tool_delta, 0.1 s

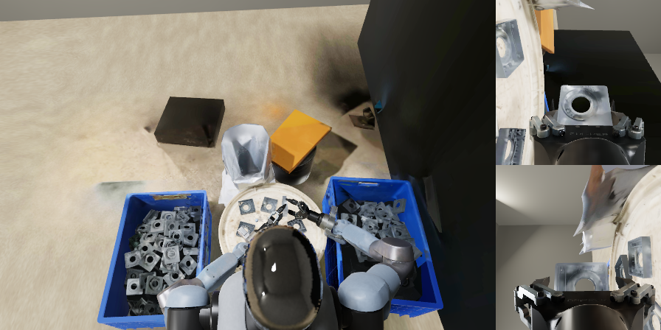R 143 1264 634, -89 0 46, 0 100 -1, 103. L 142 1263 608, 68 0 73, 0 -100 0, 81. Camera 1399, -2 82 57, 100 3 0

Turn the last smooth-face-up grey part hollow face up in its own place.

R501500501500501499459 L500500500500500500459
